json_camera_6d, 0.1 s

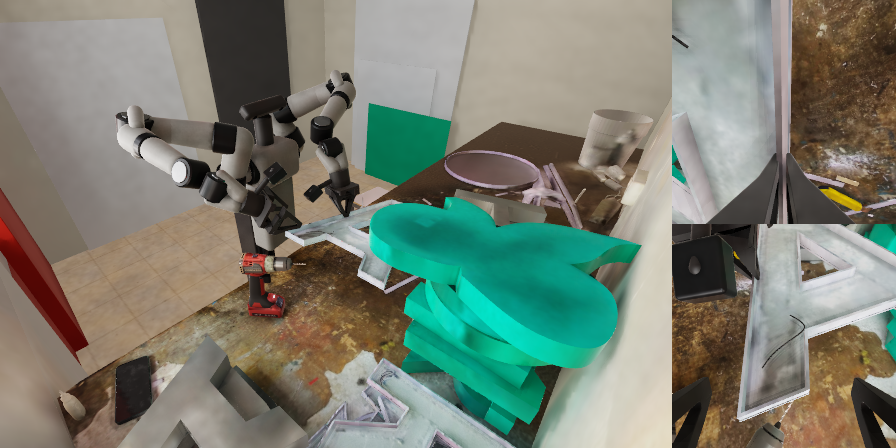R -115 -22 821, 73 24 64, 47 50 -72, 89. L 28 -32 965, 16 89 42, -47 -31 83, 4. Camera 804, 0 -83 -56
{"right": {"position": [-0.115, -0.022, 0.821], "rotation": [0.490, -0.834, -0.254, 0.474, 0.500, -0.725], "gripper": 0.089}, "left": {"position": [0.028, -0.032, 0.965], "rotation": [-0.870, 0.329, -0.368, -0.467, -0.305, 0.830], "gripper": 0.004}}

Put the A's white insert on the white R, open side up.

{"right": {"position": [-0.115, -0.022, 0.821], "rotation": [0.490, -0.834, -0.253, 0.474, 0.499, -0.725], "gripper": 0.090}, "left": {"position": [0.029, -0.034, 0.961], "rotation": [-0.870, 0.330, -0.367, -0.465, -0.298, 0.834], "gripper": 0.000}}
